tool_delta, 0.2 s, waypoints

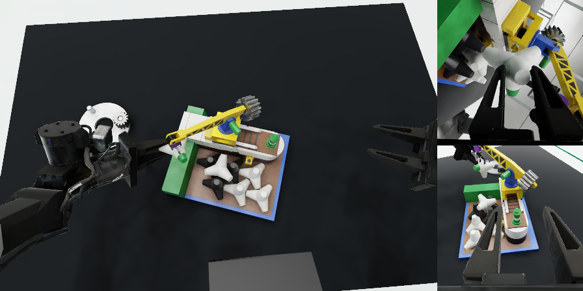R 259 410 139, -92 12 37, 37 -1 93, 36. L -118 531 162, 78 43 45, 18 -85 50, 22. Camera 677, 0 95 30, 100 0 0

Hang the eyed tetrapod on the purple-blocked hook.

R502497502501501499499 L492495501499500500478
